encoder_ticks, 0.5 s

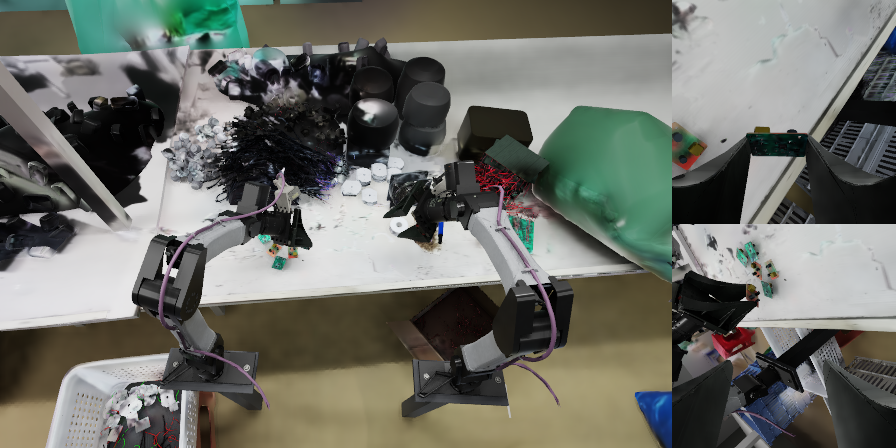R joints 10 88 74 -43 -34 48, 326 -132 214, 34 63 -70, -33 -62 -72, 68. L joints -15 96 54 -9 41 -9, 327 104 100, 29 -76 -58, -47 -65 60, 40. Camera -173 14 1003, 53 0 -85, 4 -100 2
2163,3052,2893,1554,1658,2598,68,1881,3139,2665,1945,2516,1944,40

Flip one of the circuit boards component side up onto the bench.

2224,3150,2816,1767,1525,2815,67,1884,3144,2562,2284,2669,1805,30
